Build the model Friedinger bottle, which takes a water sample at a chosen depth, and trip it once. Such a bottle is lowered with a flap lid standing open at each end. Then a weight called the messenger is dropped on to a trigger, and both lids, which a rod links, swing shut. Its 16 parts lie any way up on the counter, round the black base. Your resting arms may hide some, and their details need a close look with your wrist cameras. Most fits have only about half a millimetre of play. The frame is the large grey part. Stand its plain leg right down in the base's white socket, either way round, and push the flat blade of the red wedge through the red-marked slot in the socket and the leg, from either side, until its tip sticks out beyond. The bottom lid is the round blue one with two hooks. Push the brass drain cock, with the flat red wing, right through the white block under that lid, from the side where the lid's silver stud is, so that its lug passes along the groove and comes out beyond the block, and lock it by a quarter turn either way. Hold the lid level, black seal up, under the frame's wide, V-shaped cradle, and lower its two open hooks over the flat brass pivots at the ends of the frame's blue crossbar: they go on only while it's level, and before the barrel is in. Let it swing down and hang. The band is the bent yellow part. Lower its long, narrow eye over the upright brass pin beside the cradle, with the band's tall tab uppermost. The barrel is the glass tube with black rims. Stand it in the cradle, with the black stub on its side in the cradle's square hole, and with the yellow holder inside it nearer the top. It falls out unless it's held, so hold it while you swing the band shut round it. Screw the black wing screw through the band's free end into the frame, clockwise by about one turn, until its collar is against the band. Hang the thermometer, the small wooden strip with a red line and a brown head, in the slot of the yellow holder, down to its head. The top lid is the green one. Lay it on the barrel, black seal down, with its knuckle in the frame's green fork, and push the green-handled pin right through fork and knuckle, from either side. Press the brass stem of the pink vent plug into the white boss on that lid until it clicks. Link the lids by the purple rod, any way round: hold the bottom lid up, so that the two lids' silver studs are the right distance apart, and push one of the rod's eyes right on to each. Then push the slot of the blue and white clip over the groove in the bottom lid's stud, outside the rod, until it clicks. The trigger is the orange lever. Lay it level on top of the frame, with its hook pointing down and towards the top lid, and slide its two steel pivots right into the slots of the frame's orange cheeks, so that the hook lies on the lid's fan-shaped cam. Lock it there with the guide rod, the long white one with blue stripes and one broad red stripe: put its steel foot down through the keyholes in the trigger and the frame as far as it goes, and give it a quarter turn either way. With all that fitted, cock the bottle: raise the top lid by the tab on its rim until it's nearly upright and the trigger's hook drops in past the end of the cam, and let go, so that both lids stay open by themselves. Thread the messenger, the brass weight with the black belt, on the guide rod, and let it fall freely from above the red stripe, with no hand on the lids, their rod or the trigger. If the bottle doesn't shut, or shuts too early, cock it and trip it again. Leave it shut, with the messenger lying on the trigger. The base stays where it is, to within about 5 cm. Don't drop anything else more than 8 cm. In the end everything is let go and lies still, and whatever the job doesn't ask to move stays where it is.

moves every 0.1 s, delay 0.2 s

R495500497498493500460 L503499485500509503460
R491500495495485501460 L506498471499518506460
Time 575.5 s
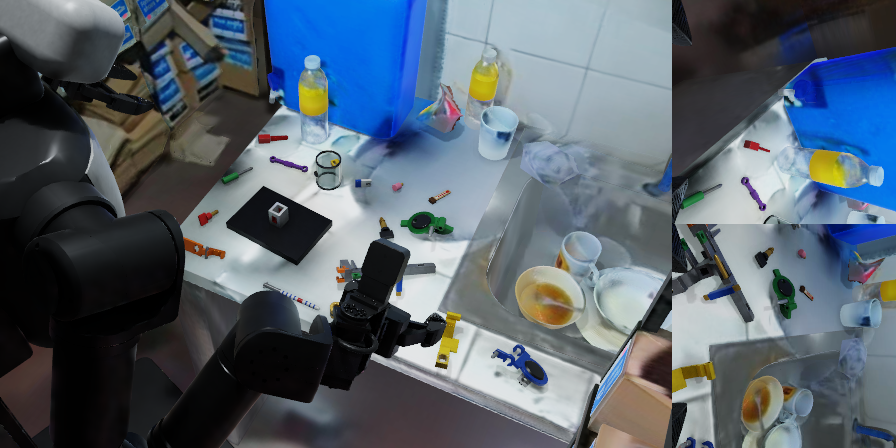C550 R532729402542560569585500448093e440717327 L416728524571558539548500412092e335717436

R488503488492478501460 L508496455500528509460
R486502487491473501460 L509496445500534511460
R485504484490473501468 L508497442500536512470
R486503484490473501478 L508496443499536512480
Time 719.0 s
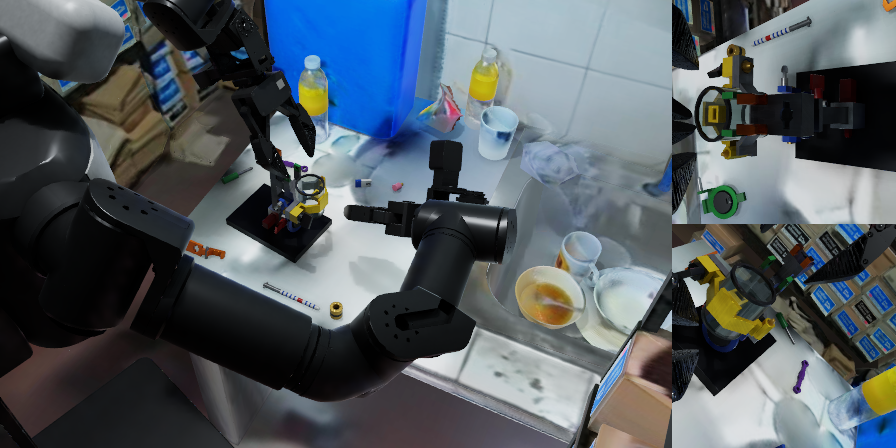C550 R513738458443555562581551529025e513679349 L489724465541586468560501580062e390653509

R526508525490526490500
R525509526490527490500
R524513526490527490500e485528530
R525515527489527490500e480531540
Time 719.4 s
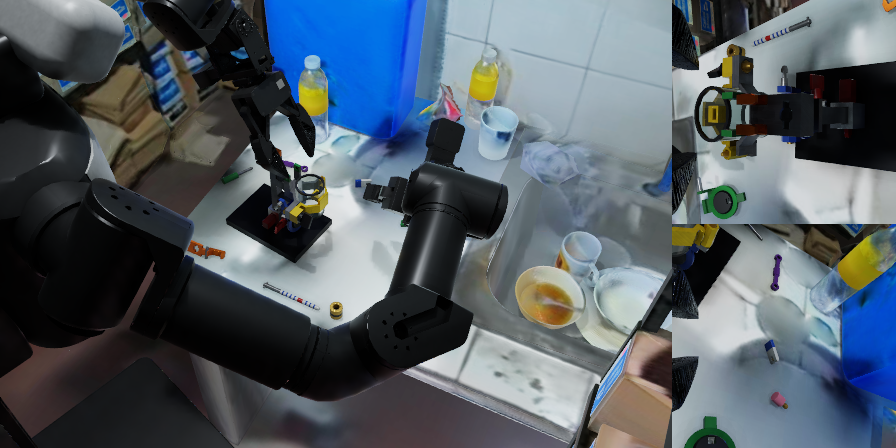C550 R525742466476571567591539490028e512681352 L489724465541586468560501580062e390653509

R523518527490527492500
R525520527490527491500
R523526526489527491500
R522528526489527491500
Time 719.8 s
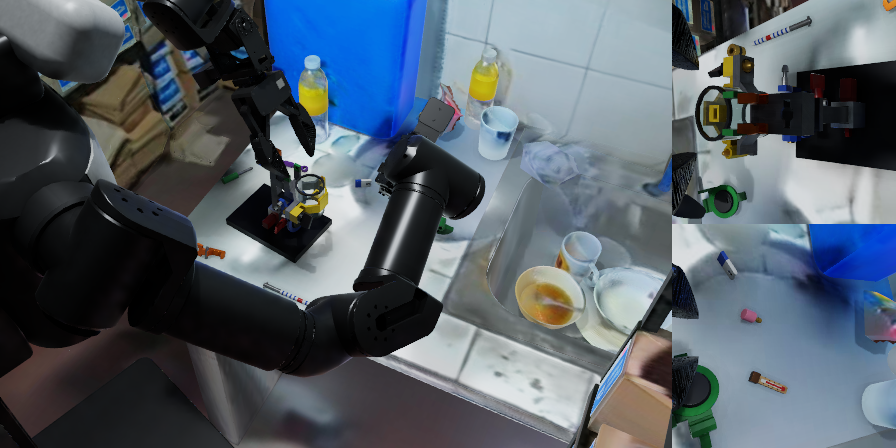C550 R540750478520583552581516444028e503691371 L489724466541586468560501580062e390653509

R516521520492520494500
R508515514494513496500
R507507505497507497500
R499502503
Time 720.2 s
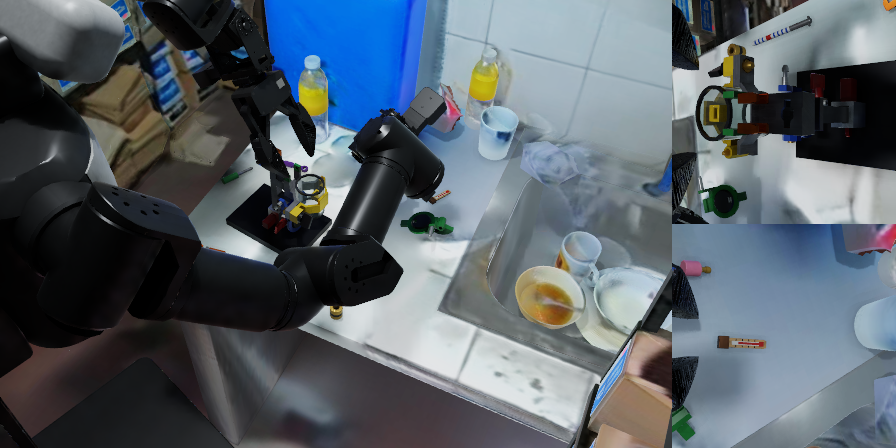C550 R549759485543585532560500420028e496692387 L489724466541586468560501580062e390653509

hold
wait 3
R507514503501500499500
R513528506
R510528504
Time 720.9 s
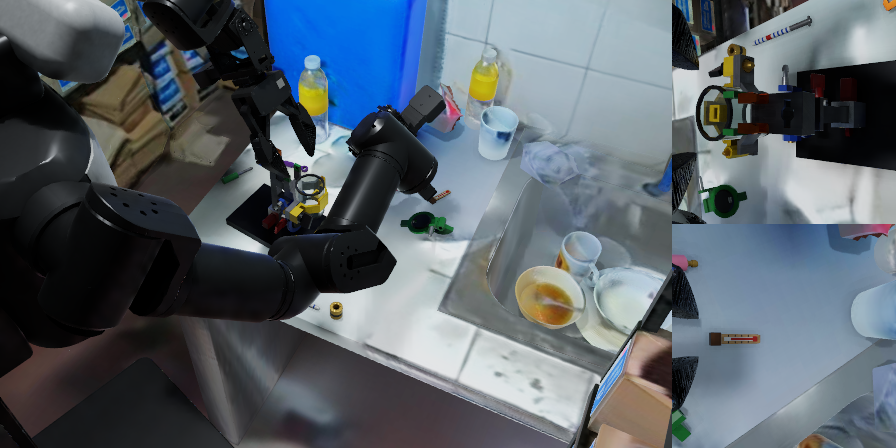C550 R550761487544584532559500419028e494691392 L490724466541586468560501580062e390653509

R507519505
R505510505
R503506503
R502502502500500499472
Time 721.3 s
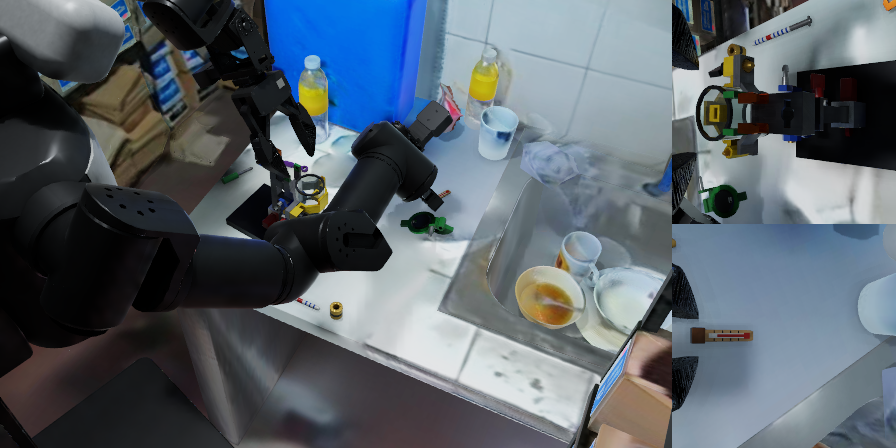C550 R553769489544584532559500419028e493688396 L490724466541586468560501580062e390653509

R499502500500499500472
R498502499500499500480
R499502498500500500489
R499503498500500500489e503498498
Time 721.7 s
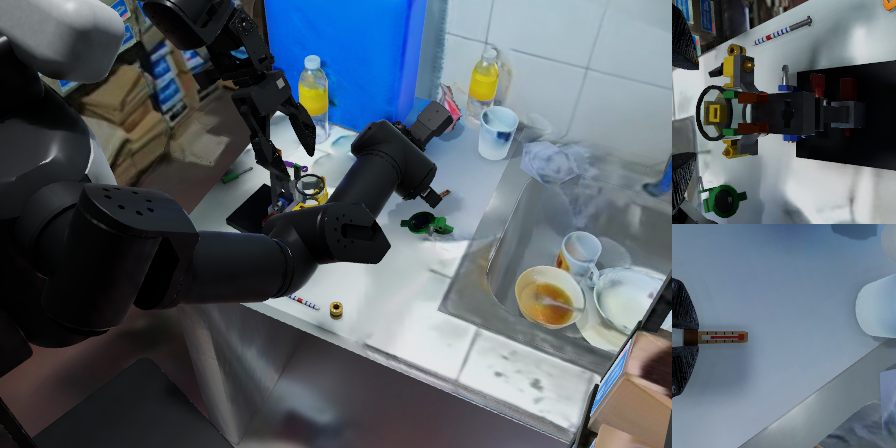C550 R554770490544583533560500420012e493687398 L490724466541586468560501580062e390653509

R499503499500500501489e503497499
R500502497
R500502497
R499503498
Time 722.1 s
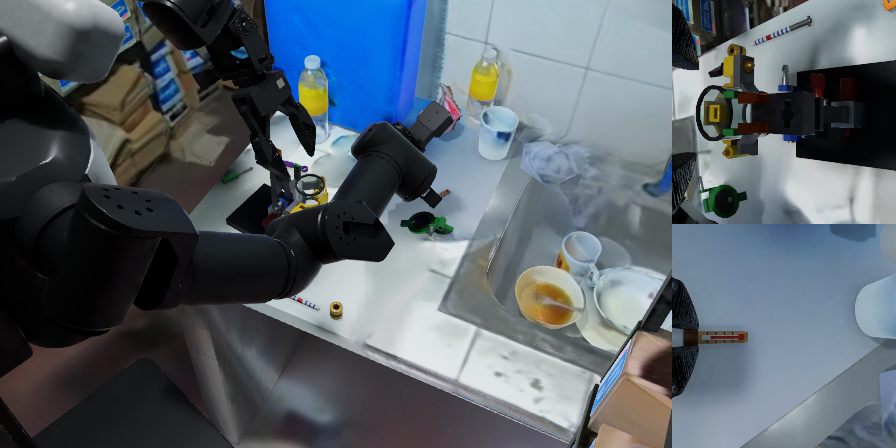C550 R554770490544583533560500420012e493687397 L490724466541586468560501580062e390653509

R500503498
R500502498
R499502498
R499502498
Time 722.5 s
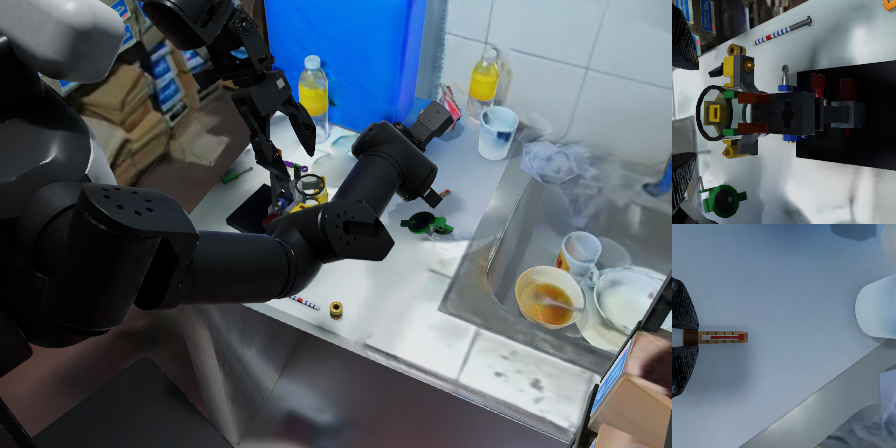C550 R554770490544583533560500420012e494687397 L490724466541586468560501580062e389653509

R499503498
R499503498
R499493498 L495495505494490504500
R499484498 L489490511488479508500
R500472500 L492490519483468512500
R500466499501500499490 L495493521479461515500
R499459488506498488490 L508503521478459516500
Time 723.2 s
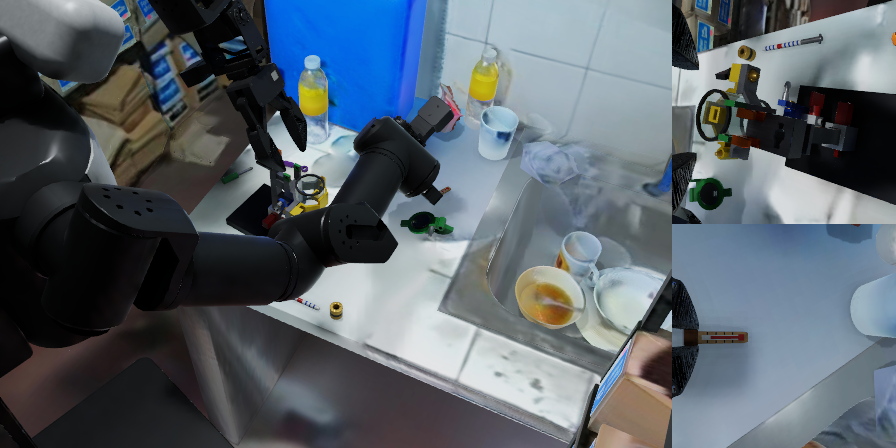C550 R553764489544584532560499420012e495689392 L486720468540585466535519591062e389655509

R496457475510496479490 L516513520477458518500
R488461463511494474490e501540417 L525526518477460518500
R486460463512494473490 L529533515479463517500
R484462465512493473490 L534539510482467516500
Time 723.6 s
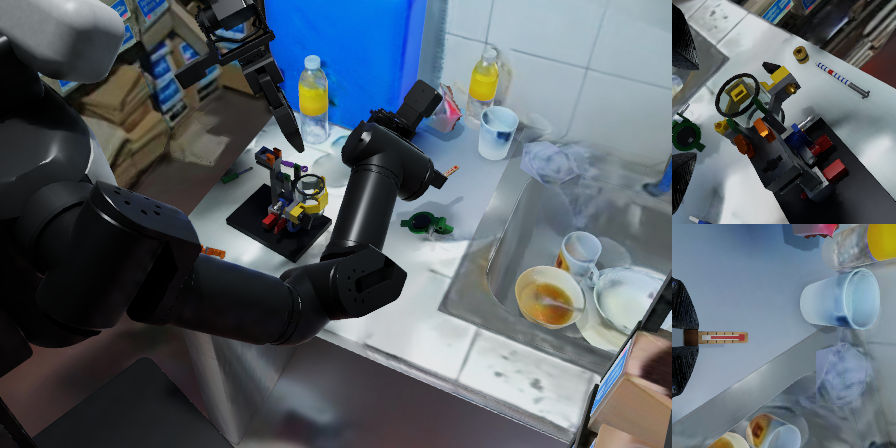C550 R555744481564564543561492421012e497696373 L493721476542582462473551582062e392661507

R485463464511494473490 L538541506484471514500
R483465465509494473490 L529533501489480510500
R482466466509494473490 L519523500493487507500
R478471470507494472490e490498458 L509512500496494503500
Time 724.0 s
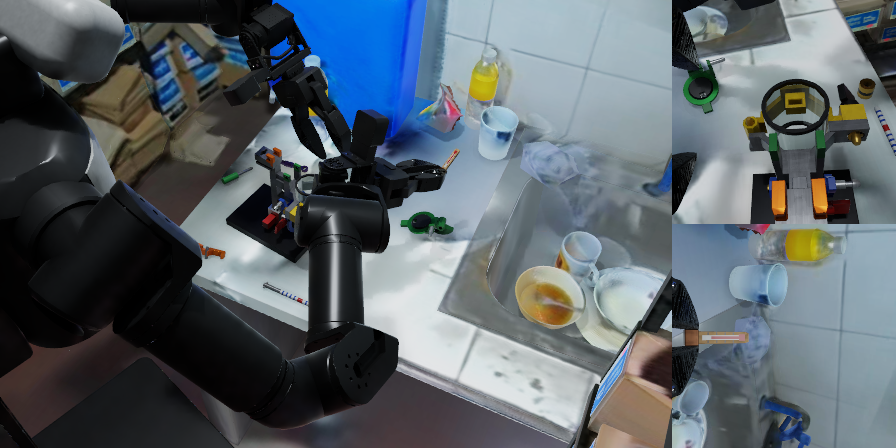C550 R552727469578529555561481423012e496701349 L507733479543582461437558552062e399667502

R475476472504494471490e489498467 L501506499
R469480476501495469490 L498503499
R468480478500497467490 L499503498
R465483482499497467490 L499503498
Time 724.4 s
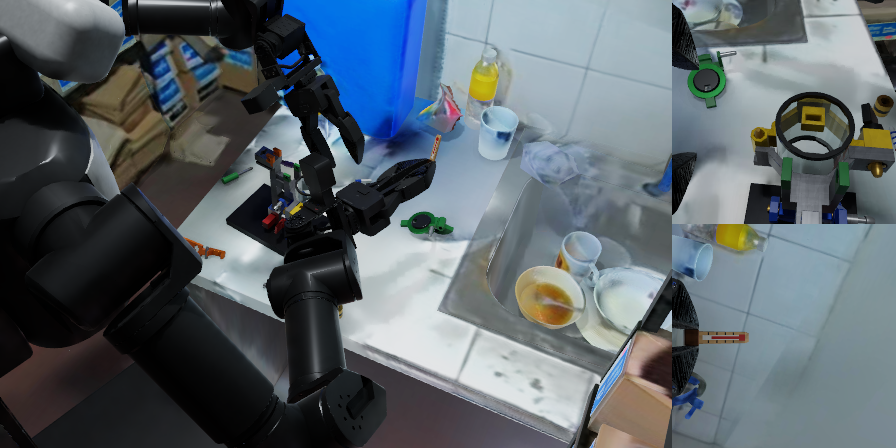C550 R542709456576482562552459425012e493700332 L510737479543581461431558544062e403669499

R465483482499497466490 L499503498
R465482482500499465490 L499503498
R466481482501501465490e497500494 L499503498
R466479483502503465490e495503496 L499502499
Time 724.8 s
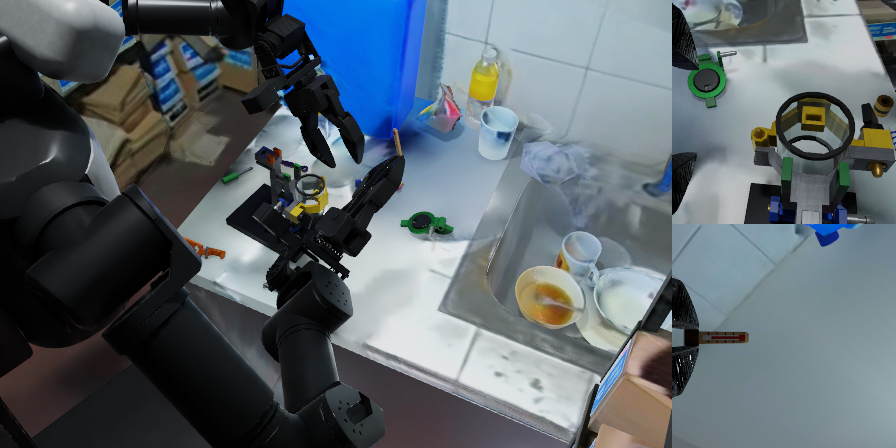C550 R528700450558450564531440426012e493698329 L510737479543581461431558544062e403669499

R467479482503505465490 L499502499
R467479482505505466490 L499502498
R467479483506506466490 L499502498
R470482487504505466490e498501499 L499502498
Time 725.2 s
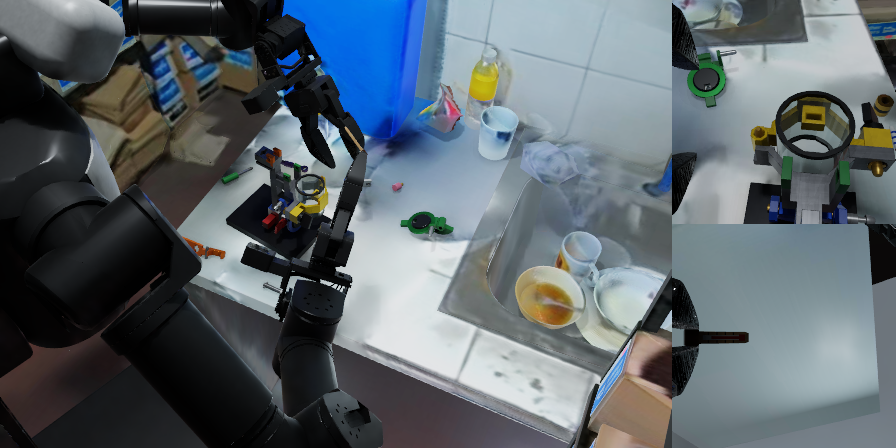C550 R511689441523422558489438422012e492698327 L510737479543581461431558544062e404669499

R473486490503504466490e500499497 L499502499
R482495494501503467490 L499502499
R485500500498501468490 L499502499
R492507507494499469490 L499502499
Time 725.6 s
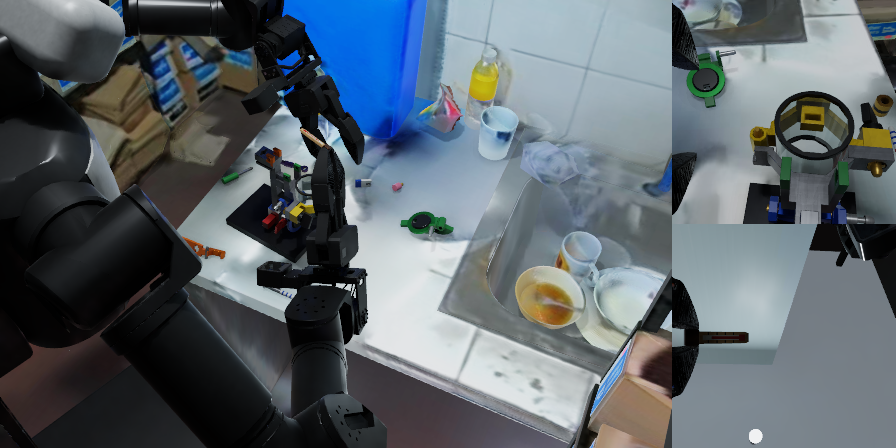C550 R498683437484418555457456421012e494697328 L510737479543581461431558544062e404669499

R495514512491497470490 L499502499
R499519516489496470490 L499501499
R502521518488495470490
R504522519487495470490
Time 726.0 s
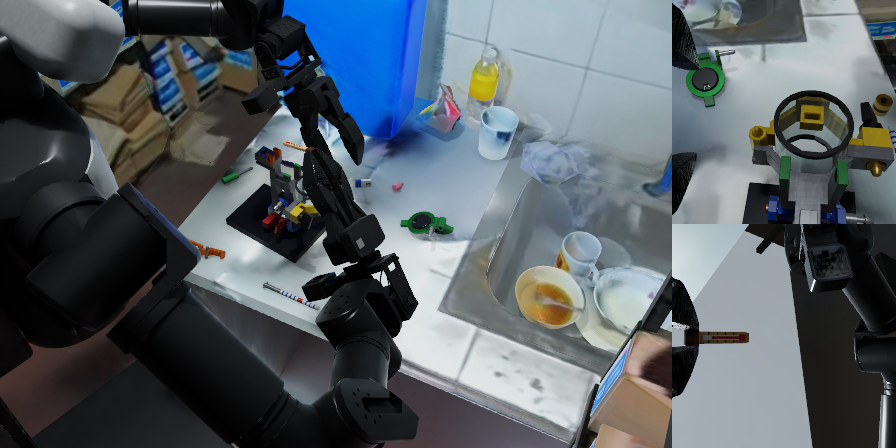C550 R494689442448441561444469423012e501690330 L510737479543581461431557544062e404669499

R505522519487496470490
R504521519488496471490
R503521519488495471490e513483512
R503520519488495470490
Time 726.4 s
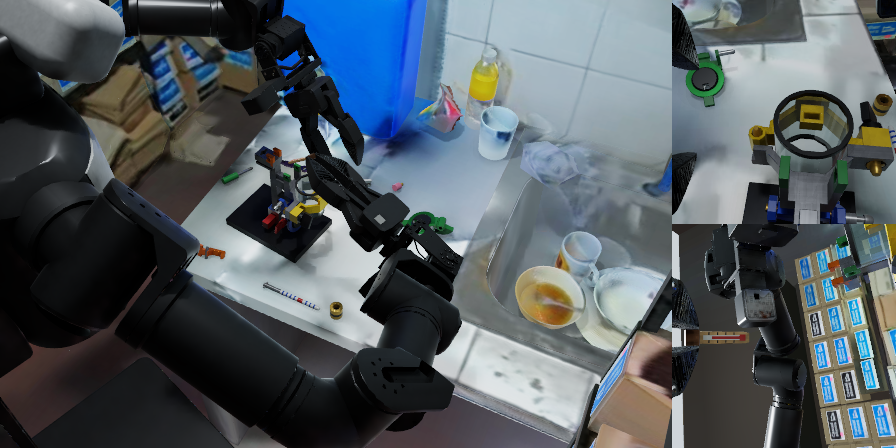C550 R494700449426482565439479424012e508682335 L510737479543581461431557544062e404669499

R504517520489495470490
R501517519489495471490
R500518519489495471490
R499515517490495475490
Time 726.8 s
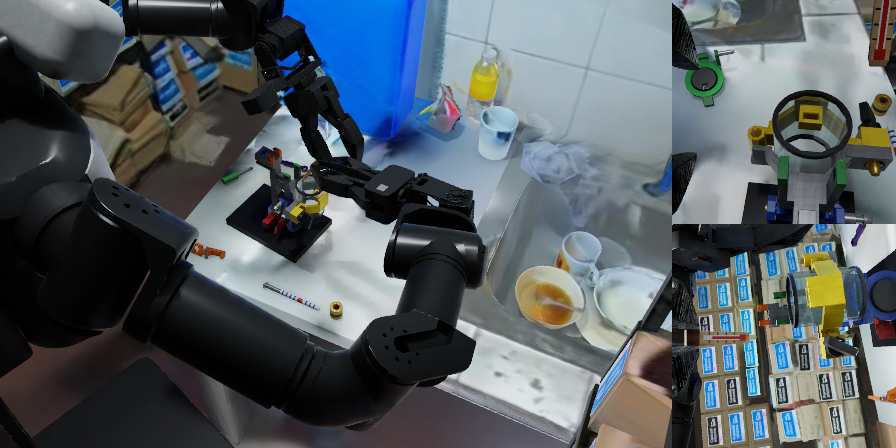C550 R495710455423523559438489423012e512676340 L510737479543581461431557544062e404669499

R498510515493495480490
R498506509496496488490
R498503506498498493490
R499502502498499497490
